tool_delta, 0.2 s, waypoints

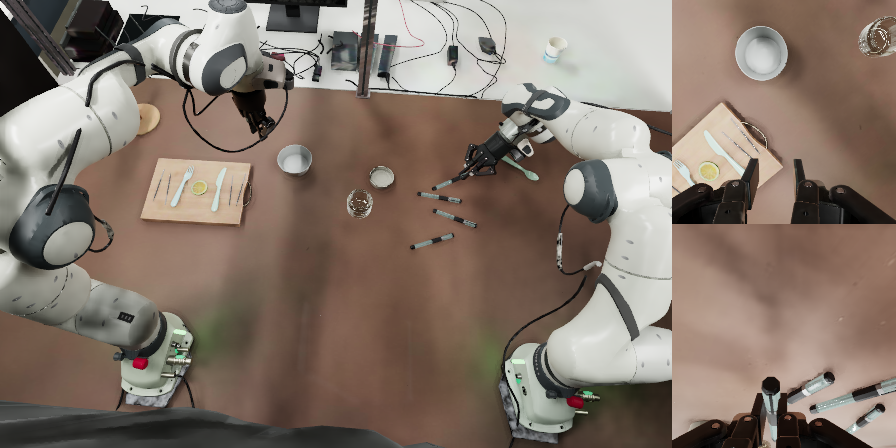R 436 1108 708, -58 76 -28, 43 -1 -90, 13. L -196 825 655, 0 100 -2, 71 -2 -70, 32. Camera 1168, 1 90 43, 100 -1 0

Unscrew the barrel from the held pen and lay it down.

R471508513503500504487 L508527516501500509500
